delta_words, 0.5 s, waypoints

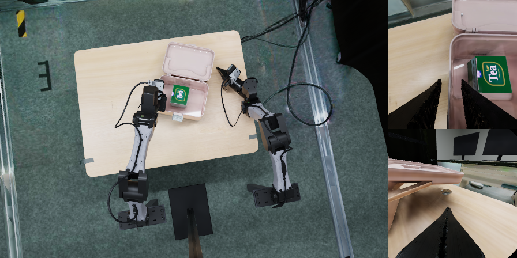R 153 1411 453, -74 10 67, 67 1 74, 0. L -121 1345 316, 10 80 59, 98 1 -17, 39. Camera 1456, 3 99 12, 100 -3 0

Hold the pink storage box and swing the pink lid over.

R left 13 up 2 away 13 tipaway 0 L left 1 up 1 near 1 tipnear 1 close 39
